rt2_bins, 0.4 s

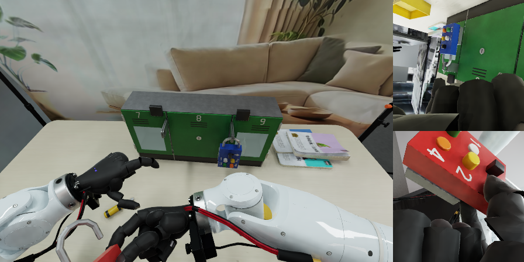R 208 120 278, -55 61 58, 0 -69 73, 22, tips -5 -137 189, -3 -165 188, -20 -127 109, -5 -129 101, 11 -124 92. L 385 127 205, -12 -85 -52, 93 -28 24, 85, tips -58 81 190, -51 180 194, -34 122 110, -15 126 104, -3 128 97. Camera 161 -12 613, 71 1 -70, 0 -100 -1

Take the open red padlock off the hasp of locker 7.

0 145 115 152 161 171 107 255 128 128 128 128 128 128 128 128 128 128 128 128 128 128 128 122 110 136 105 153 118 29 128 128 128 128 128 128 128 128 128 128 128 128 128 128 128
